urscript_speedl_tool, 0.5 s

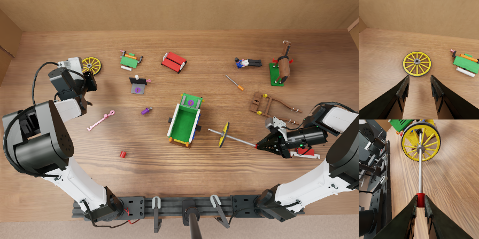R 287 727 147, -80 60 -7, 30 50 81, 16. L -380 722 440, -11 52 85, 99 -4 15, 42. Camera 791, 0 95 32, 100 0 0

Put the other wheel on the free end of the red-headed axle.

speedl(in_tool([0.016, -0.001, 0.021, 0.05, -0.03, -0.02]), a=5) # right
rq_move(255) # right
speedl(in_tool([-0.006, -0.004, 0.034, 0.01, -0.01, 0.02]), a=5) # left
rq_move(137) # left
